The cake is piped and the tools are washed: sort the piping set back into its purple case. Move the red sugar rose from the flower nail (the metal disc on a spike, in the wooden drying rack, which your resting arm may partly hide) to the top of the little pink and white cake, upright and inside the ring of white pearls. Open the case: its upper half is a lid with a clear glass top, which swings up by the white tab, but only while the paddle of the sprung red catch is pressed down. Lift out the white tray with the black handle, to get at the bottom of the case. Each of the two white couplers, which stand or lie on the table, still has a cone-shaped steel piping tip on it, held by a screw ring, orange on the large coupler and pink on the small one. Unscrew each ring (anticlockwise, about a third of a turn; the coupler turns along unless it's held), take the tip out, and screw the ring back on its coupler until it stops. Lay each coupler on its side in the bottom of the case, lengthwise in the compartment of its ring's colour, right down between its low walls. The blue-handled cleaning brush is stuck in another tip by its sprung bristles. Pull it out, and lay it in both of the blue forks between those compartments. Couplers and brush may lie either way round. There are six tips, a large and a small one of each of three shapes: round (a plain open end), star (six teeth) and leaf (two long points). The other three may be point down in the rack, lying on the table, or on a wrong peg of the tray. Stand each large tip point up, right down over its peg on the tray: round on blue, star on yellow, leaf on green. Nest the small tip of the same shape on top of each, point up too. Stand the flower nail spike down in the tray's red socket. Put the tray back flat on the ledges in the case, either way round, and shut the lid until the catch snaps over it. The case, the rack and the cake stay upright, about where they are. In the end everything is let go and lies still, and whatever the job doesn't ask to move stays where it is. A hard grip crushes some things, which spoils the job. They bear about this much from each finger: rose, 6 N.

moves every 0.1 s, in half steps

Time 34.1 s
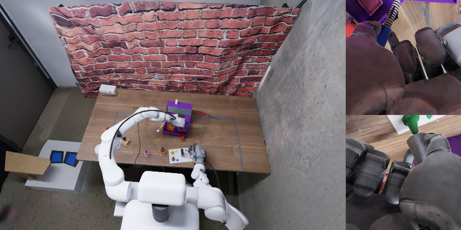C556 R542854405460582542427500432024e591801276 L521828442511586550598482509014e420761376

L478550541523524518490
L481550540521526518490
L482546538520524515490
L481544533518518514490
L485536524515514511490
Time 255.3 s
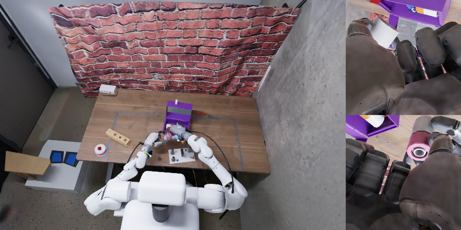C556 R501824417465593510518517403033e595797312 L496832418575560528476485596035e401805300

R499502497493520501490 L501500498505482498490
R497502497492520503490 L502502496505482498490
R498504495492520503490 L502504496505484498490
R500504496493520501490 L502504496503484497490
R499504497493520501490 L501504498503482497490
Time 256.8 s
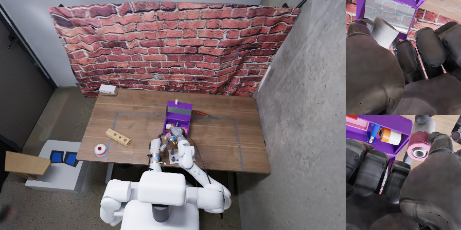C556 R500824416467593512467501406033e576808312 L497832417555550567436475572035e425814288

R496504498493520501490 L498506499504482500490
R496504498496512500490 L500506500503490499490
R500500500500500500490 L500500500500500500490
R500500500500500500490 L500500500500500500490
hold
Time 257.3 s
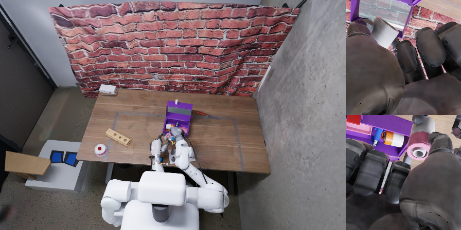C556 R500824416468594513461499408033e572808314 L497832417552548570432474568035e429815288

hold
hold
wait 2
R500500500500500500522
R500500500500500500522
R500500500500500500519
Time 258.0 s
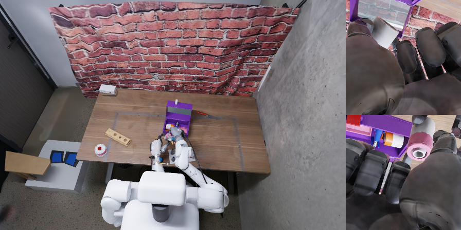C556 R500825416467594512461498408047e572808315 L497833417552549571431474568035e429815288

hold
hold
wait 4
R509474499
R519448497
R540448504502496496500
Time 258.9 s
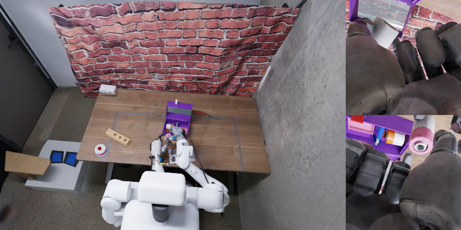C556 R502820415468594511462498408049e574807316 L497833417552549571431474568035e429815288

R556468506502490494500 Le514500487
R569488507501488492500 L510504513495506513490e507500499
R574494510501488492500 L516514524485512526490
R574500510500488489500 L519506532484514532490
R575498512502490490500 L525496532488514529490
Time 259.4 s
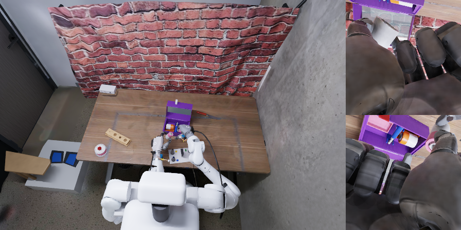C556 R518819416474596507473499404049e589801313 L500836422546564561442470576035e429815293

R573500512502488490500 L528500531488516529490
R576502510500488489500 L530502532487516531490
R578502511500488489500 L529498534487516531490
R578502511502488490500 L532498533487516531490
R578504511500488489500 L529500534487516531490
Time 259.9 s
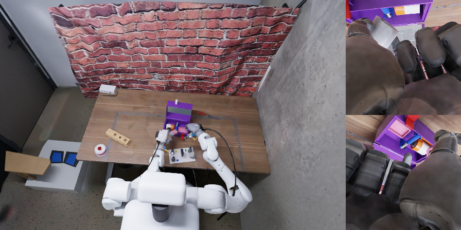C556 R534820417481598503486501401049e601793307 L506838429533583545462468587035e426815310

R579506509499490491500 L529502534487516531490
R578504511499490491500 L527504533486516533490
R577506509500488489500e538456488 L529504534486516533490
R578504511500486489500e536452491 L526500531488514528490
R582506511498486488500 L521500526492512523490
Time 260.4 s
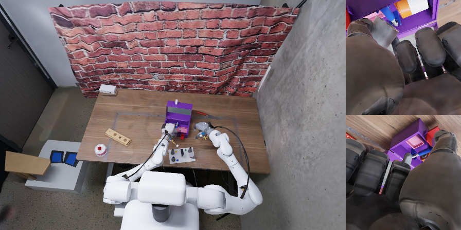C556 R551821419489599500499500400049e610783304 L512840437514594531482472594035e427810330

R585506510498488488500 L518502523491510522490
R555504508501494492500 L512502514495506513490
R553502507500492494500 L515498517496506514490
R561508504499486491500 L515506515492508518490
R584506512498486488500 L521502522491510522490
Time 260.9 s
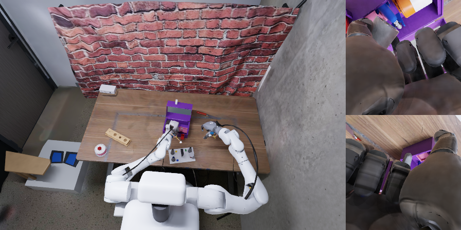C556 R567823420497600499511499401049e614776304 L515842441501597523493477597035e430806341

R553500509500492494500 L512498518495506513490
R524500506 L515502521492510518490
R504500500 L521510526486514527490
L528502536486516533490
L525500539488514534490
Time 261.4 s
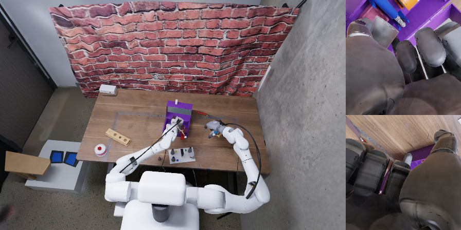C556 R572823421499600499513499401049e615774305 L520843447482598513507488599034e437797354

L524506536486514533490
L521508533487514531490
L511502524493508521490
L503510514497504512490
L500522504498502506490
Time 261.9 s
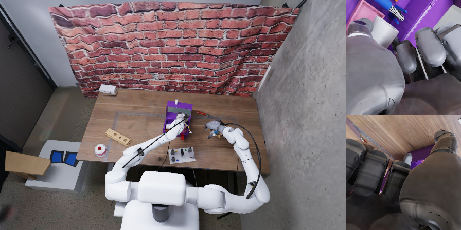C556 R572823421499600499513500401049e615774305 L524845452466594508516497599034e447788363

L502522501
L503518499498502504490
L503518499
L504516500
L504514502499500502490
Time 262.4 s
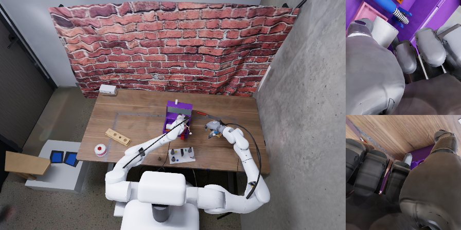C556 R572823421499600499513500401049e615774305 L524849453464593507517499599034e449788363

L503512499
L503506499
hold
hold
hold
hold
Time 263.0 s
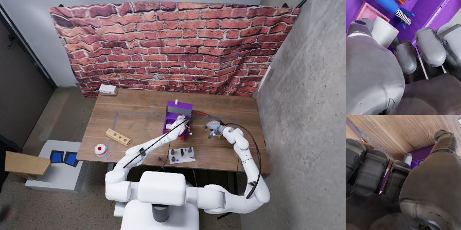C556 R572823421499600499513500401049e615774305 L524851453464593507517499599034e450787363

hold
hold
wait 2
L501508498
L502514496
L501522498
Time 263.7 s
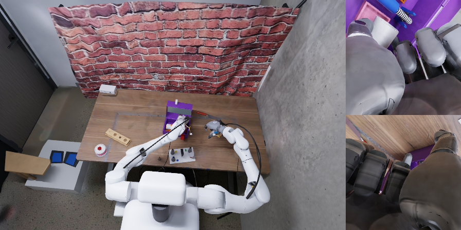C556 R572823421499600499513500401049e615774305 L525852453464593507517499599034e451788363

L499526497
L499526497
L500518496
L500516496
L502516496
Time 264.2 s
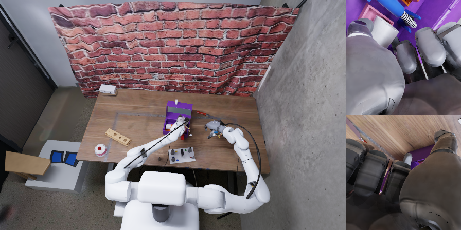C556 R572823421499600499513500401049e615774305 L524856453464593507517499599034e452788362

L502520496
L502520496
L500516496
L500510496
L502506496
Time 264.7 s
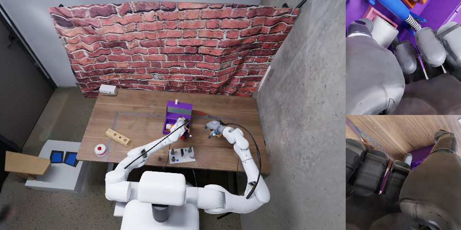C556 R572823421499600499513500401049e615774305 L524858453464593507517499599034e453789361

L501504498
L501504498
L499504497
L499504497
L499504497
L499502497
L501502498
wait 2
L498502499499500502514
L498502499499500502514
L498502499499500502513
hold
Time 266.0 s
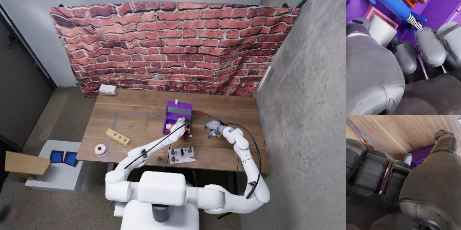C556 R572823421499600499513500401049e615774305 L525859453463593507517499599041e453789361

hold
hold
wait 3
L501474498
L501446498
L494426498500502496500
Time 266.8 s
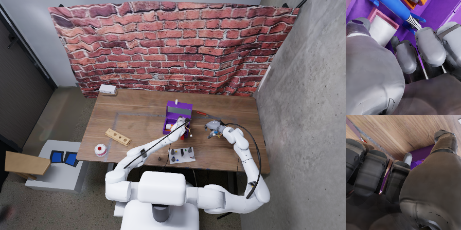C556 R572823421499600499513500401049e615774305 L524854450463593505517502598041e450789361

L489418495502504490500
L474438480498506484500
L471460462496508479500
L460474455494508478500
L461474453494508478500
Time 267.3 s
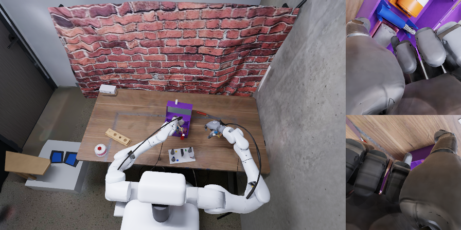C556 R572823421499600499513500401049e615774305 L517845442477597502524504597041e431792358

L461472458496508479500
L460474457496508479500
L457478458496508479500
L456480460496506479500
L456484460494506478500
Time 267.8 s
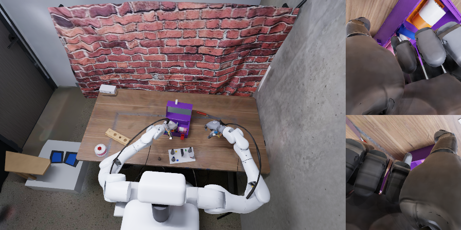C556 R572823421499600499513500401049e615774305 L507842429495600496532505595041e412795347

L455486457493506480500
L452490460495506481500
L454490459495508481500
L450496459495508481500
L449498461497506481500
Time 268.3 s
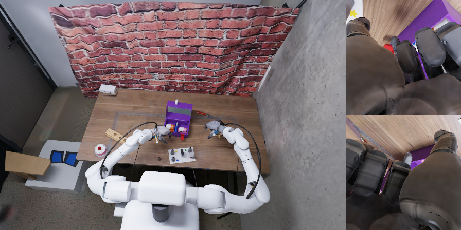C556 R572823421499600499513500401049e615774305 L496841416513599489540505591041e396792335

L450504459495506481500
L453506456495506481500
L448514458493506480500
L447520456493508480500
L458518471495504487500
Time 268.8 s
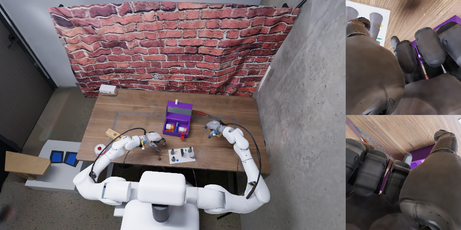C556 R572823421499600499513500401049e615774305 L486844404530594481548503588041e385787324

L460522470495504487500
L464520467494506482500
L457526469493506486500
L466520477496504490500
L479512487499502493500
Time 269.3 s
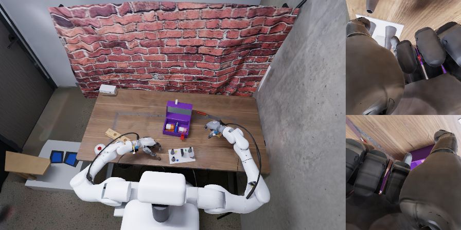C556 R572823421499600499513500401049e615774305 L479849396540588475552500585041e383785320

L493516491
L500518496
L502518494499500497500
L504514495
L503512497
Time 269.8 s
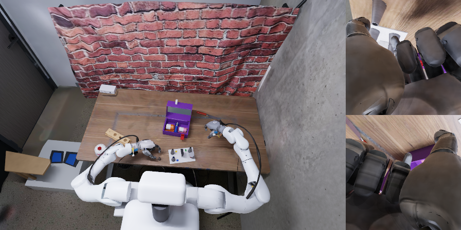C556 R572823421499600499513500401049e615774305 L478853393542587474553500585041e384787320

L503510499
L503512497501502498500
L503510497
L501504503
L499498508
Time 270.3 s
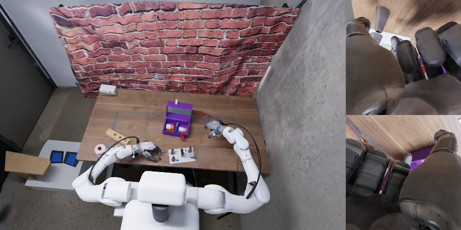C556 R572823421499600499513500401049e615774305 L479856391542586473553501585041e385788319

L501496507
L501496507
L501494507
L501494507
L501496507
L500498504
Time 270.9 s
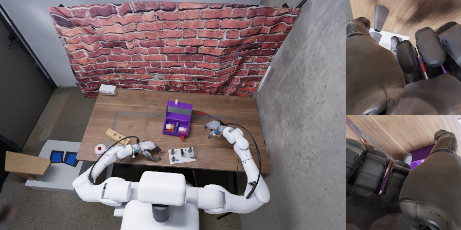C556 R572823421499600499513500401049e615774305 L479856392542587473553500584041e385788320

hold
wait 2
L504512495500500500495
L508522491500500500495
L509522489
L508520491
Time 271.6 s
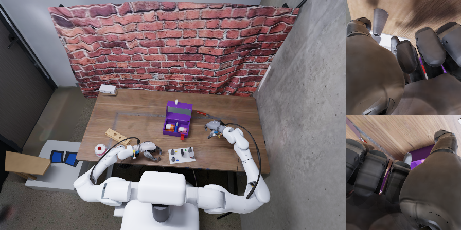C556 R572823421499600499513500401049e615774305 L480858392542587474553499585039e386790320

L508518491
L508516491
L508514492
L508516492
L508516492
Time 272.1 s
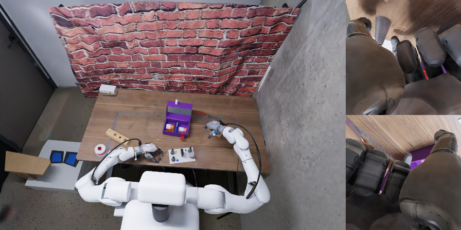C556 R572823421499600499513500401049e615774305 L482862390542587474553499585039e388792319

L505510493
L502504496
hold
hold
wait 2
L501502498500500500463
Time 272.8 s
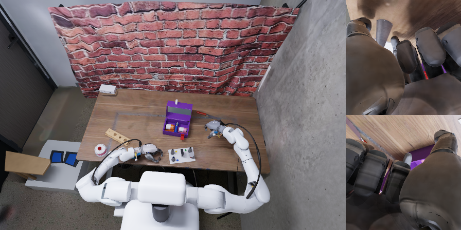C556 R572823421499600499513500401049e615774305 L482863390542587474553500585027e388792319

L501500498500500500463
L501500498500500500488
L501500498500500500489
L500500500500500500489
L500502500
L500502500
L501500498
hold
L503482499
L506462500
L526454500
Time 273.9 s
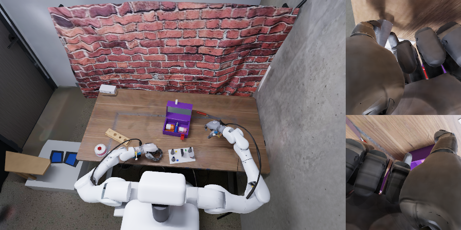C556 R572823421499600499513500401049e615774305 L484859390542587474553500585015e387791319

L546456498
L563456494
L570454495
L585444495
L597436496
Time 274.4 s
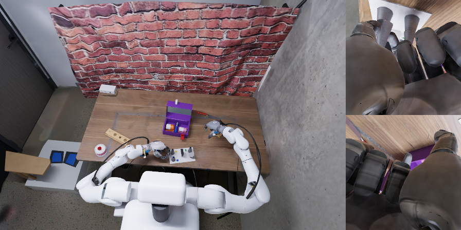C556 R572823421499600499513500401049e615774305 L500848389542587473553501585015e389793319

L571462496
L534492497
L511514500
L510512502
L510510502
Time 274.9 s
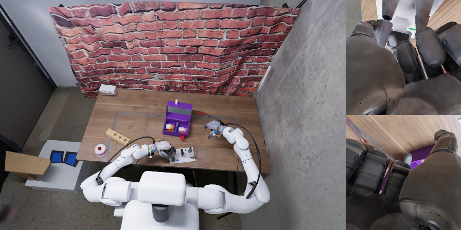C556 R572823421499600499513500401049e615774305 L508847388542587474553500585015e393797320

L510510502
L508508501
L504504502
hold
L501498503
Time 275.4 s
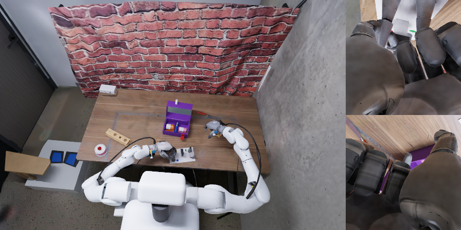C556 R572823421499600499513500401049e615774305 L509849388542587474553500585015e394798320

L501496503
L501496503
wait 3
L500502500
L498506499501500503490
L498512499
L498514499
L498516499
L500516500
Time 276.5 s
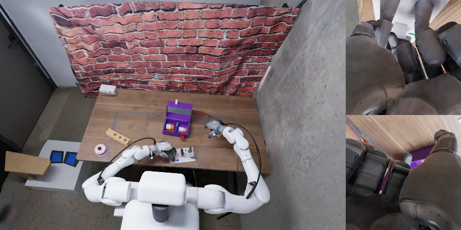C556 R572823421499600499513500401049e615774305 L509851388541587474553500585015e395798320

L500512500
L500512500
L500514500
L501512498
L498506499
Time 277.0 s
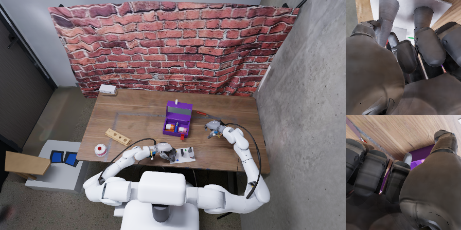C556 R572823421499600499513500401049e615774305 L509854388541587474553500585015e396799320

L500502500
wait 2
L498502499500500500529
L498502499500500500529
L500502500500500500520
hold
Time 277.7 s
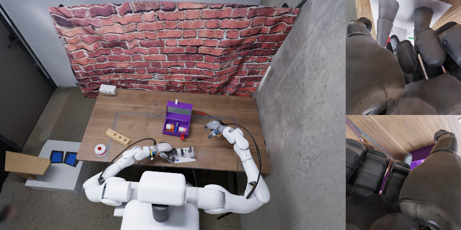C556 R572823421499600499513500401049e615774305 L509854388541587474553500585037e395799321

hold
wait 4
L500466500
L500434500
L505438504514508508500
L510464507524516515500
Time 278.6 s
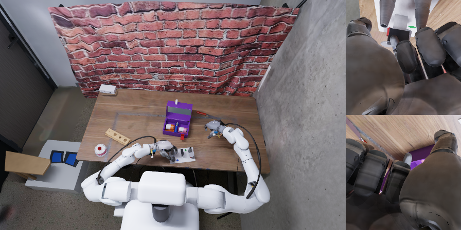C556 R572823421499600499513500401049e615774305 L510845389537590478556497583037e394797322

L517480507528518516500
L518488508530520517500
L520490504529522519500
L519490506529520519500
L519490506530520517500
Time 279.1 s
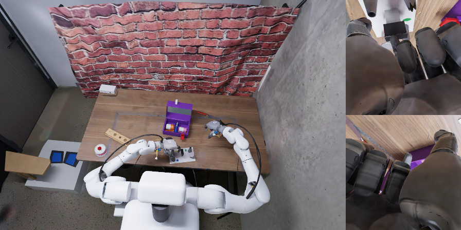C556 R572823421499600499513500401049e615774305 L513843391519598498571488570037e396796330

L518492503529522519500
L517492505529522519500
L519490506530520517500
L520492504529520519500
L521492502529520519500
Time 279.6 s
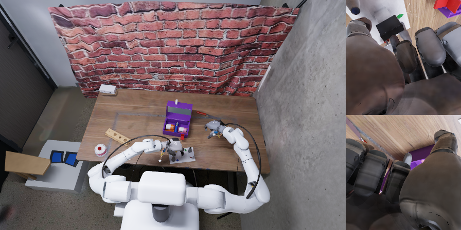C556 R572823421499600499513500401049e615774305 L517842394503597523584485552038e400795337

L520492504529522519500
L518494503529522519500
L519492506529520519500
L518492503529520519500
L518492503529522519500
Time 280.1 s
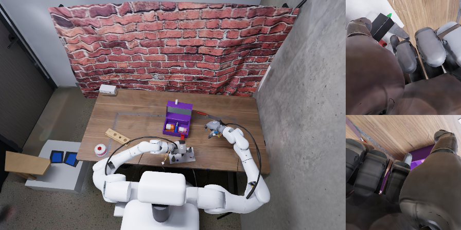C556 R572823421499600499513500401049e615774305 L521841396493587548594489532038e406794344

L518494503529522519500
L520494504529520519500
L519496501529520519500
L513504499519514512500
L508512497508508506500
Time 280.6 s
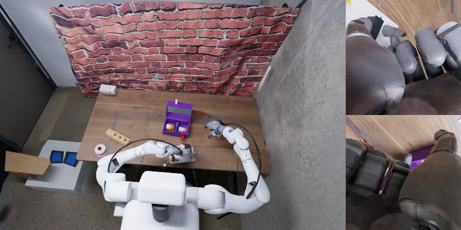C556 R572823421499600499513500401049e615774305 L525840397491573567599498516038e411793350

L503516499504504502500
L503516499504502502500
L501516498503502503500
L502518496503504503500
L501514498
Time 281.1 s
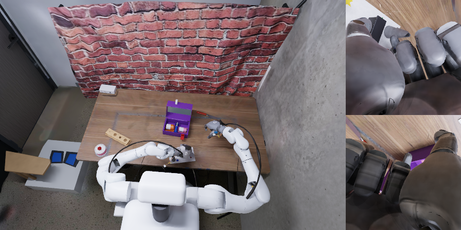C556 R572823421499600499513500401049e615774305 L525844398491571570599499513038e411794349

L499508497
hold
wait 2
L500514500
L499526502
L498528499499502502500
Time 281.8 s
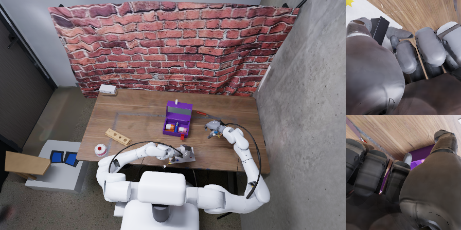C556 R572823421499600499513500401049e615774305 L525847398492570571599499512038e411794349

L499524497
L498520499
L498518499
L499518497
L499518497
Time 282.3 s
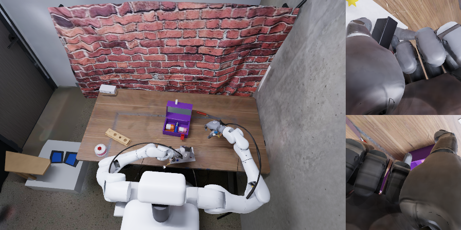C556 R572823421499600499513500401049e615774305 L525851398492570571599500512038e411795348

L499518497
L501512498
L501506498
hold
hold
hold
